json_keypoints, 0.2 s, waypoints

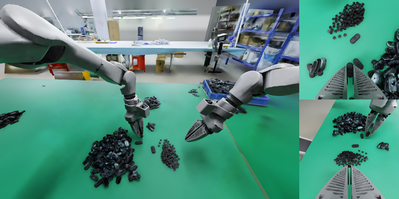R 264 -157 128, -3 54 -84, 100 8 2, 7. L 367 83 45, -10 -16 -98, -83 56 0, 17. Base. Camera -117 23 593, 84 1 -54, 1 -100 0
{"right": {"points": [267.0, -222.5, 229.1, 250.5, -158.2, 128.2, 277.2, -156.1, 128.7]}, "left": {"points": [379.5, 102.6, 162.6, 351.8, 93.6, 44.8, 382.1, 73.1, 44.9]}, "base": [0.0, 0.0, 0.000]}

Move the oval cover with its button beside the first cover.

{"right": {"points": [266.9, -222.5, 229.1, 251.9, -158.1, 128.2, 275.9, -156.3, 128.7]}, "left": {"points": [368.3, 95.4, 168.6, 342.0, 87.8, 50.7, 367.5, 67.7, 50.8]}}
